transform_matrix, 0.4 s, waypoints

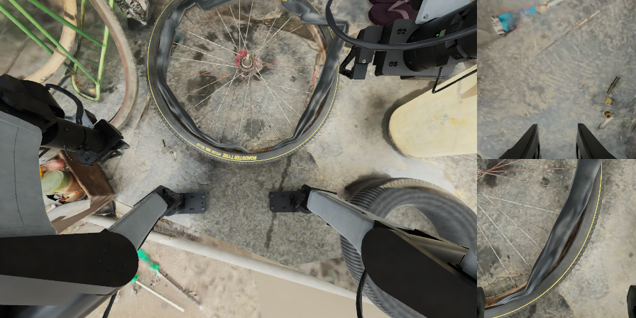R 274 -256 304, 45 0 -89, -2 -100 0, 98. L 167 338 121, 7 4 -100, 71 -71 2, 28. Camera 55 1 561, 17 -1 -98, -1 -100 1
right matrix: 0.894 -0.017 0.447 0.274 -0.016 -1.000 -0.005 -0.256 0.447 -0.003 -0.894 0.304; gripper: 0.098
left matrix: 0.703 0.708 0.069 0.167 0.707 -0.706 0.038 0.338 0.075 0.022 -0.997 0.121; gripper: 0.028

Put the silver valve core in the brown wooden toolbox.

left matrix: 0.912 0.379 0.155 0.220 0.383 -0.924 0.007 0.278 0.146 0.053 -0.988 0.071; gripper: 0.026
